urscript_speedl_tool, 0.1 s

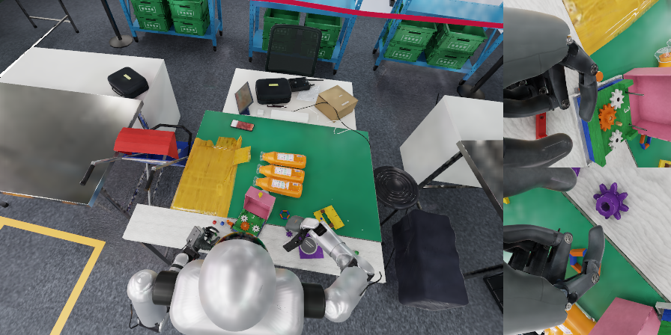R 250 1304 432, -2 100 1, -88 -2 47, 35, tips 16 99 123, 8 133 140, -4 97 79, -24 102 82, -45 98 76. L -130 1222 392, 98 9 19, 17 19 -97, 17, tips 5 -108 112, -3 -125 139, -11 -95 78, -31 -98 78, -52 -94 71. Camera 1341, 2 84 54, 100 -3 0

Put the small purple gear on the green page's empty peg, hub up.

speedl(in_tool([-0.004, 0.010, 0.041, 0.00, 0.00, 0.00]), a=5) # right
rq_move(172) # right
set_thumb([0.000, 0.000, 0.000]) # right
set_index([0.000, 0.000, 0.000]) # right
set_middle([0.000, 0.000, 0.000]) # right
set_ring([0.000, 0.000, 0.000]) # right
set_little([0.000, 0.000, 0.000]) # right
speedl(in_tool([0.000, 0.000, 0.000, 0.00, 0.00, 0.00]), a=5) # left
rq_move(205) # left
set_thumb([0.000, 0.000, 0.000]) # left
set_index([0.000, 0.000, 0.000]) # left
set_middle([0.000, 0.000, 0.000]) # left
set_ring([0.000, 0.000, 0.000]) # left
set_little([0.000, 0.000, 0.000]) # left
